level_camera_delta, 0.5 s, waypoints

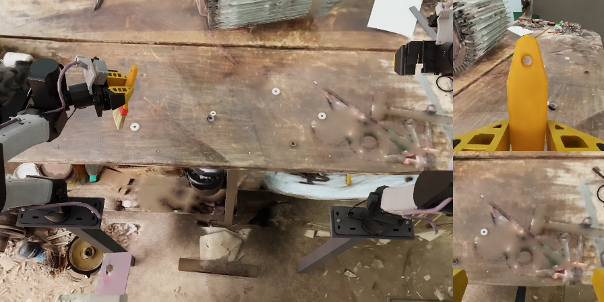R 441 699 514, 0 88 48, 100 0 0, 94. L -227 828 534, 92 16 36, 38 -7 -92, 24. Camera 1011, 2 92 40, 100 -2 0

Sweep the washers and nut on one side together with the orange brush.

R500500500500500500500 L501561473508524499476
